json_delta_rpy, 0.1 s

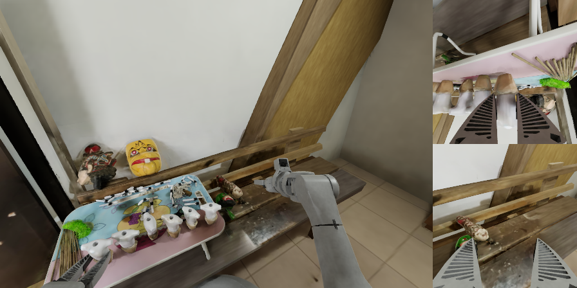R 508 -227 65, 76 0 -65, -1 -100 -1, 119. L 173 386 67, 92 0 -40, 0 100 0, 42. Base. Camera -120 23 640, 87 0 -50, 0 -100 0

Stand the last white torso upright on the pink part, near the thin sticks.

{"left": {"position": {"x": 0.1, "y": 0.1, "z": -1.7}, "grip": 0.32}}
